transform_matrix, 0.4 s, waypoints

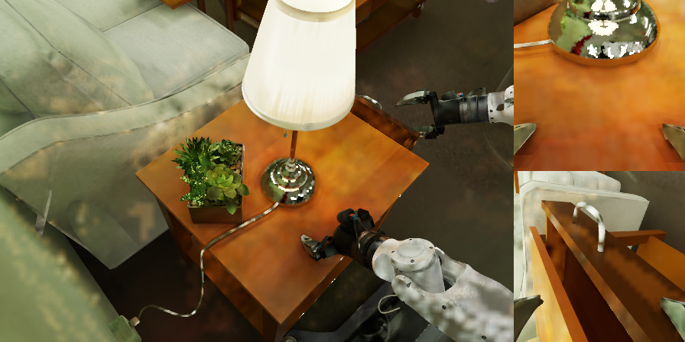R 543 -268 0, 76 40 -51, -47 -20 -86, 107. L 446 187 9, 75 -11 -66, -14 -99 0, 108. Camera 239 580 849, 43 -37 -82, -65 -76 0
right matrix: 0.445 -0.470 0.762 0.543 -0.895 -0.199 0.400 -0.268 -0.036 -0.860 -0.509 0.000; gripper: 0.107
left matrix: 0.652 -0.139 0.746 0.446 -0.092 -0.990 -0.105 0.187 0.753 0.000 -0.658 0.009; gripper: 0.108

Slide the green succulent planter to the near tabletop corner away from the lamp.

right matrix: 0.560 -0.399 0.726 0.536 -0.828 -0.236 0.509 -0.208 -0.031 -0.886 -0.463 0.000; gripper: 0.109
left matrix: 0.665 -0.140 0.734 0.440 -0.092 -0.990 -0.106 0.186 0.742 0.003 -0.671 0.003
